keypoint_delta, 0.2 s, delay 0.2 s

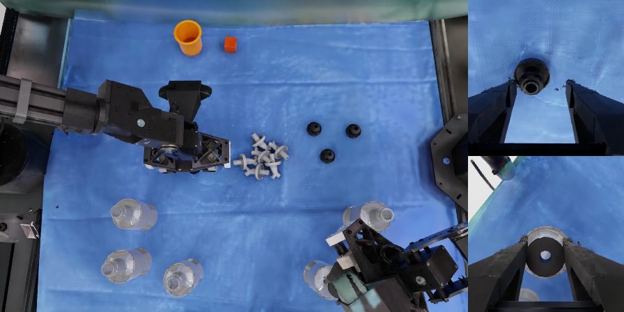R 132 519 -75, -47 83 -29, -52 0 85, 26. L -102 648 143, 2 100 0, 100 -2 0, 37. Camera 680, -3 97 24, 100 4 0

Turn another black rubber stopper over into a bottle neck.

R500502500489502524516502480 L496509499498502500489499500
